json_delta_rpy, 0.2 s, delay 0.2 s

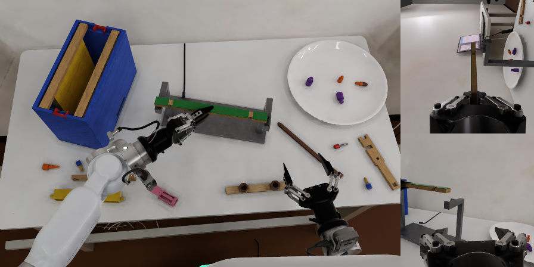R 426 -230 193, 96 21 -19, 23 -97 9, 90. L 545 -7 236, 55 -83 2, -1 -3 -100, 12. Camera 108 26 1081, 40 -1 -91, -2 -100 0

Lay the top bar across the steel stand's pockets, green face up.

{"left": {"position": {"x": -0.4, "y": -0.1, "z": -0.5}, "grip": 0.00}}
